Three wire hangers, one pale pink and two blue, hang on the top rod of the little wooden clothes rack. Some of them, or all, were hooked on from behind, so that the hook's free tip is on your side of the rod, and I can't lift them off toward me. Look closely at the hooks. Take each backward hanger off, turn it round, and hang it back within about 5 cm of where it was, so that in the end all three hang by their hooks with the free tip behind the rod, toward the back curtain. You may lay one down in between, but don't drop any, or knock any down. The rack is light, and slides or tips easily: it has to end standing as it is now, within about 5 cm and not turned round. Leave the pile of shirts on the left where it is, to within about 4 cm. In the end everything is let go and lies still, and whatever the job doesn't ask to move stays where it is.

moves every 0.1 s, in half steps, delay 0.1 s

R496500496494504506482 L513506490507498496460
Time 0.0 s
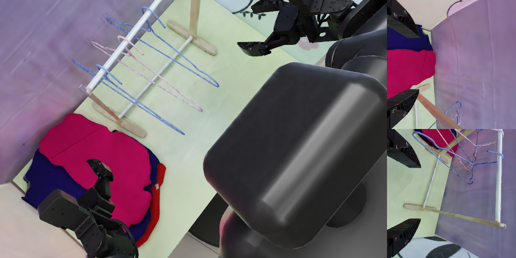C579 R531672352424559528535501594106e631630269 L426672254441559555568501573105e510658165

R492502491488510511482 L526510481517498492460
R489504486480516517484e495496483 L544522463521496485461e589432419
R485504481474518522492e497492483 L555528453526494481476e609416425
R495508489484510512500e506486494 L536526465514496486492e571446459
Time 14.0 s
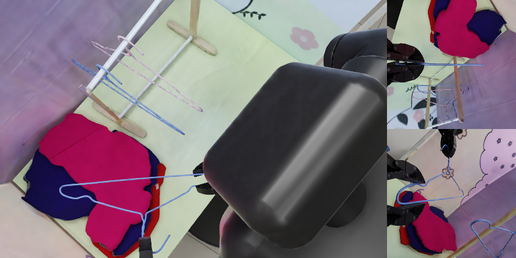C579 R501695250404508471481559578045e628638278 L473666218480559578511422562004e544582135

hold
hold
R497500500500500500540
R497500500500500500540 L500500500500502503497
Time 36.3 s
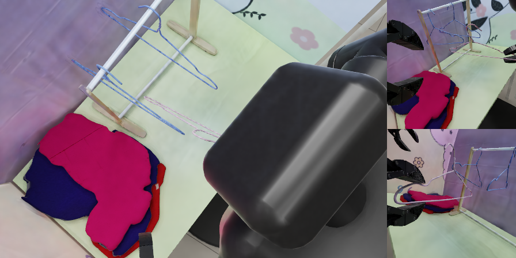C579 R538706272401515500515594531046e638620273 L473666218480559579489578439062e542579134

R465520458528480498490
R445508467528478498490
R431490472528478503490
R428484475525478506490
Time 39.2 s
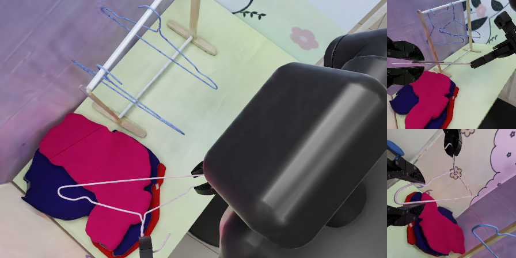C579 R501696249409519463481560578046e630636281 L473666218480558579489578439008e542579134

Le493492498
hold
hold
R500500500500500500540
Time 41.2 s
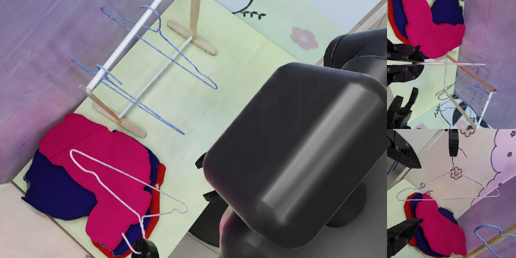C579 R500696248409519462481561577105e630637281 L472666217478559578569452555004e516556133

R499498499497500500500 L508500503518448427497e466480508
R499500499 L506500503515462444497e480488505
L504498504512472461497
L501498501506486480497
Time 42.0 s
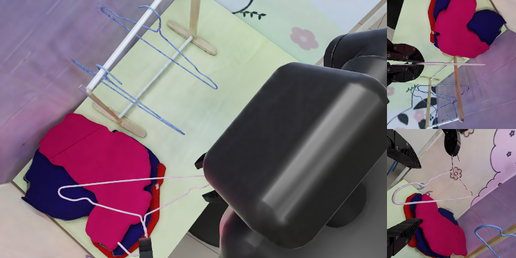C579 R500696248409518462481562576105e629637280 L473665218480559578512422562004e508552135

hold
R503500497503502500460
R506500497506504503460
R506500497504502501460
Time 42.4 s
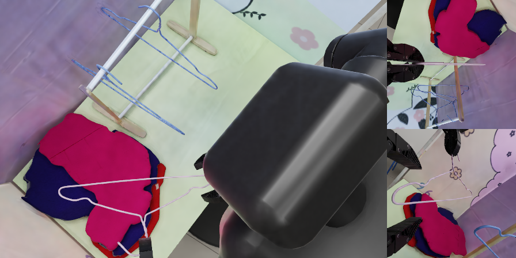C579 R500696248409518463481561577095e629637280 L473665218480559578512422561004e508552135

R504502499501500499460
R501500501500500500460
R501500501500500500460
R501502501500500500460
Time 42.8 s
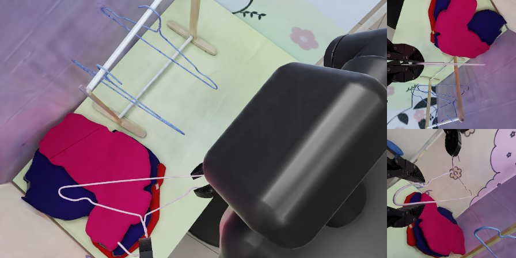C579 R500696247408518464482560578048e630636279 L473666218480559578512422562004e508552135

R501498499500500500460
R501498499500500500460
R501498499500500500460 L499500501500500500540
L499498501500500500540
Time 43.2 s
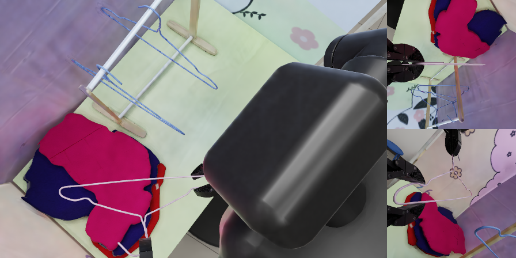C579 R501696247408519464482560578046e630636279 L473666218480559578511422562006e508552135

L500498500500500500540
L501500499500498500534
R510514510499502499490 L500500500500498500522
R518526519496504496490 L500500500499500501513
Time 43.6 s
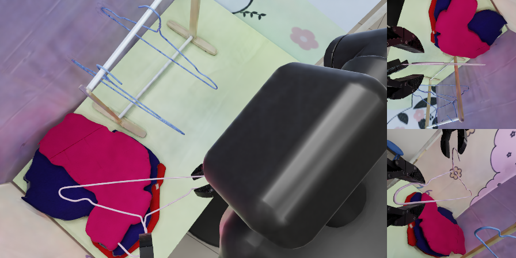C579 R501696247408518464482560578046e630636279 L474666218480559578511422561053e508552135

R538544528492506491490 L497500500499500501505
R548548532489508491490
R559548529486510488490 Le514506497
R563542528483512488490 Le516506496
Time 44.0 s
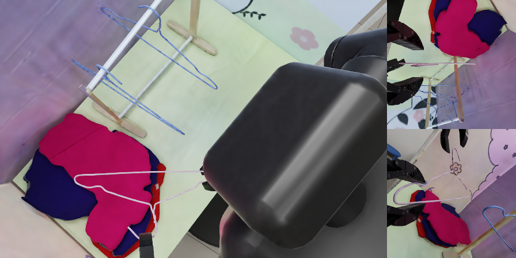C579 R508703252408520467488567574046e631634280 L473665218480559578511422562061e508552135

R569532525479514490490
R572528525475518491490
R569522517473522492490
R565520512472524494490
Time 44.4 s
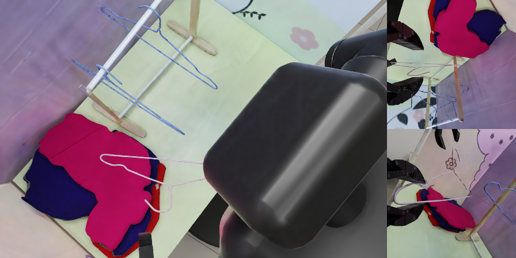C579 R521708257405519474499578562046e634629279 L473665218480559578512422562061e510552135

R566512505472524494490
R572510505475524494490
R575502508475524497490
R573496515476522498490
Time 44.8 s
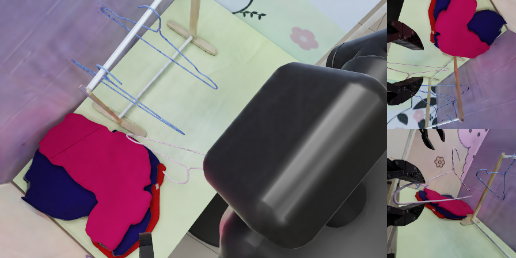C579 R534709258402518487510589544046e636624274 L473665218480559578511422562061e510553135

R548480535477522505490 Le514506497
R522468551479522512490 Le514506497
R488466556484514515490
R465470553488508514490
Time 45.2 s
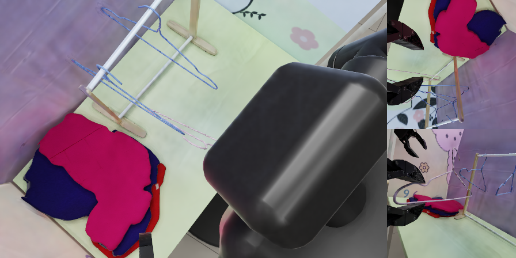C579 R542704265401511499510596527046e638620273 L473665218480559578511422562061e512553134

R447474551491506514490
R441478549491504514490
R438482546493502513490
R437484544493500513490
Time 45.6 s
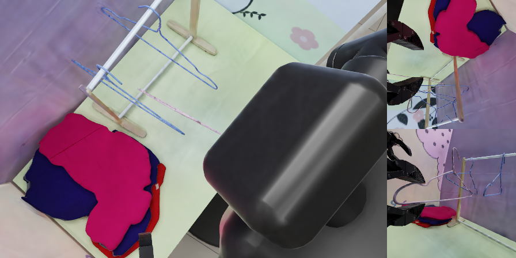C579 R532699274400502502502598519046e637623277 L473665218480559578511422562061e512553134

R436486546493502513490
R436488548494504511490 Le514506497
R437488550493504510490 Le514508497
R438488551491506511490
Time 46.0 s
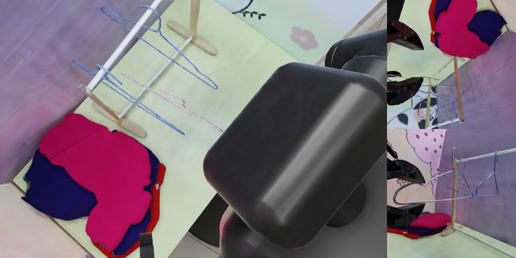C579 R520696283400494504495599513046e634631280 L473665218480559578511422562061e513554134

R440488553493508513490
R441488551491508511490
R463494533494504506490
R484474515
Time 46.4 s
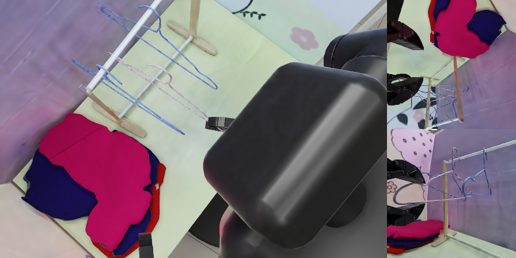C579 R509694292401487509488599507046e630637282 L473665218480559578511422562061e513554134

R497458506
R501454504
R501476504 Le513506499
R501480504e507488490 Le514508497
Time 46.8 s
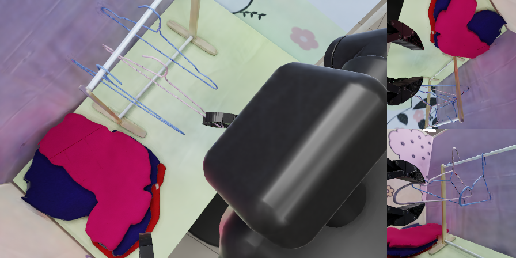C579 R508687293401487509487599507046e631635282 L473665218480559578511422562061e514554134

R501478504
R501478504
R500482503
R501486501
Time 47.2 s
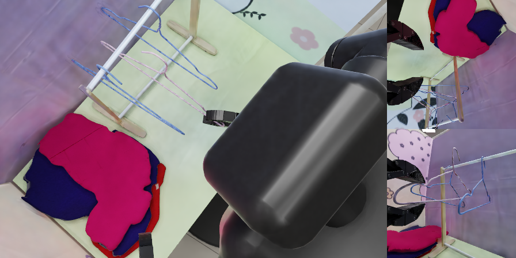C579 R508683293401487509487599506046e633632281 L473665218480559578511422562061e515555134

R501488501
R500492503
R500492503
R501490504
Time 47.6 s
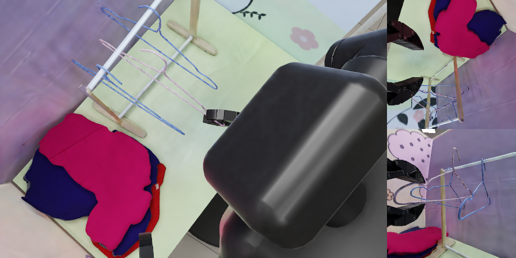C579 R508681293401487509487599506046e634631281 L473665218480559578511422562061e516555134

R501492504 Le513506499
R500496503 Le513506499
hold
hold
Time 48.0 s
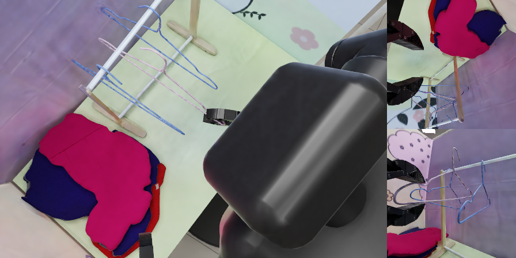C579 R508679293401487509487599507046e635630281 L473665218480559578511422562061e517556134

hold
R484490510499502501490
R470476515497504503490
R461472523
R459478526
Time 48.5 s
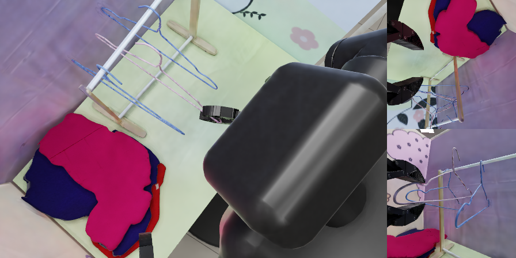C579 R504677295401487511487599506046e634631282 L473665218480559578511422562061e517556134

R458490529
R457498530
R460514528
R464524526
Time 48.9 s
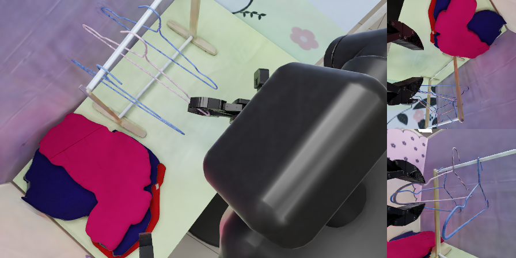C579 R496676300402486511487599506046e630636283 L473665218480559578511422562061e517556134

R473534521
R480532511
R486528505
R491514503
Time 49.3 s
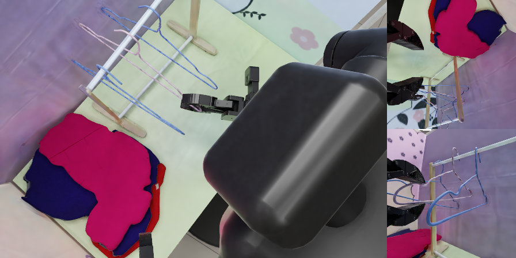C579 R492682303402486511487599506046e625642285 L473665218480559578511422562061e517556134

R494512503
R496514501
R496516501
R497512500
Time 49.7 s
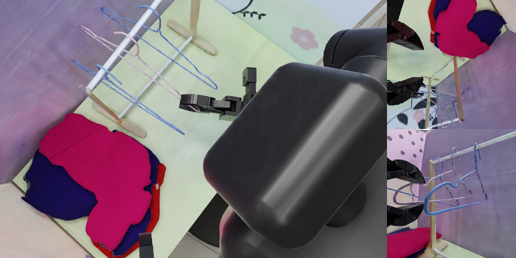C579 R491685304402486511487599506046e624644285 L473665218480559578511422562062e517556134

R497510500
R496510499
R496510499
R496510499
